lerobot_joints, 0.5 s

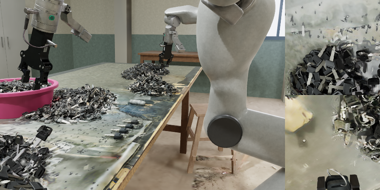R joints 114 87 -120 -75 -29 -56 60, 370 -620 117, 17 -15 -97, 66 75 -1, 28. L joints -127 71 129 -104 -9 18 -62, 461 354 178, 38 -1 -93, -91 19 -37, 36. Camera -18 879 294, 32 -92 -23, -94 -33 1
{"right_j1.pos": 113.7, "right_j2.pos": 87.1, "right_j3.pos": -119.6, "right_j4.pos": -75.3, "right_j5.pos": -29.5, "right_j6.pos": -56.3, "right_j7.pos": 59.6, "right_grip.pos": 39, "left_j1.pos": -126.8, "left_j2.pos": 70.5, "left_j3.pos": 129.2, "left_j4.pos": -103.5, "left_j5.pos": -9.2, "left_j6.pos": 17.6, "left_j7.pos": -62.4, "left_grip.pos": 51}

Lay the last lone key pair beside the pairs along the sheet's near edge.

{"right_j1.pos": 113.7, "right_j2.pos": 82.4, "right_j3.pos": -119.6, "right_j4.pos": -83.1, "right_j5.pos": -23.9, "right_j6.pos": -50.3, "right_j7.pos": 64.0, "right_grip.pos": 23, "left_j1.pos": -126.8, "left_j2.pos": 70.5, "left_j3.pos": 129.2, "left_j4.pos": -103.5, "left_j5.pos": -9.2, "left_j6.pos": 17.6, "left_j7.pos": -62.4, "left_grip.pos": 51}
